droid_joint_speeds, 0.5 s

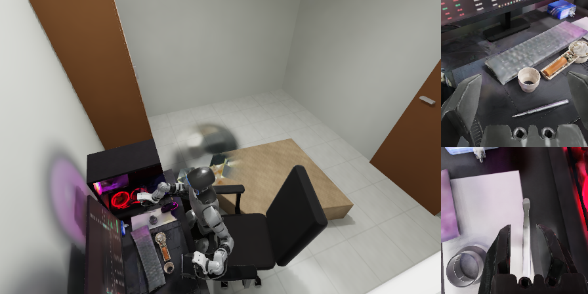R joints -21 -17 -14 -11 40 78 -25, 344 -226 77, 68 -12 -72, -16 -99 0, 26. L joints 14 27 61 -31 -16 42 -83, 200 259 185, 83 -49 -25, -51 -86 1, 84. Camera 188 689 1372, -29 -67 -69, -92 40 0

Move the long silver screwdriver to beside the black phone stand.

[0.00, 0.00, 0.00, 0.00, 0.00, 0.00, 0.00, 0.68, -0.41, 0.36, -0.82, 0.42, 0.02, -0.49, -0.07, 0.00]
